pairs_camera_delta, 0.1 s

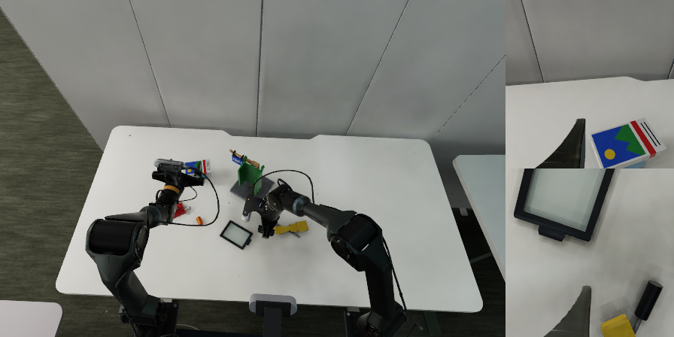R 46 180 1047, -15 45 88, 22 -85 48, 82. L -229 -12 1003, 12 -62 77, 99 14 -4, 92. Camera 1042, 3 -53 -85

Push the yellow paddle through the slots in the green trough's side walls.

R: position x=+44 y=-5 z=-3 rotation rx=-0.9 ry=-2.2 rz=-7.6 grip=-37 | L: position x=+0 y=+0 z=+0 grip=+1
